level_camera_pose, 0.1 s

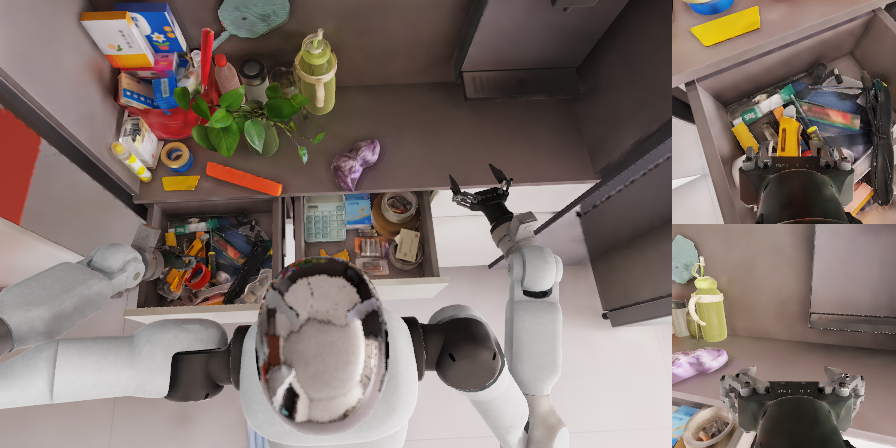R 324 934 485, -26 27 93, 96 0 28, 102. L -399 1105 320, 16 91 37, 92 0 -39, 58. Camera 1036, 0 94 34, 100 0 0
R581733371474527593596500528102 L400776330516591537592500461058

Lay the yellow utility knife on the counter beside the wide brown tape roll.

L400781331516591537592500461058
